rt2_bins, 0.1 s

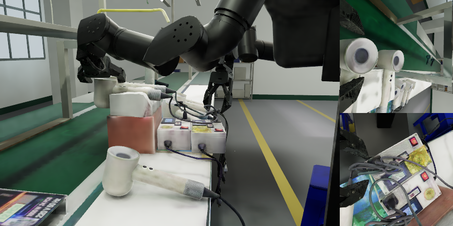R 272 -157 105, 5 34 -94, 99 -13 0, 55. L 590 127 230, 43 -75 -50, -87 -49 -1, 95. Camera -109 919 339, 47 -86 -21, -88 -48 -1

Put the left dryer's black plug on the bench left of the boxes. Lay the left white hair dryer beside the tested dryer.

0 128 128 129 128 128 128 109 128 129 128 128 128 128 0
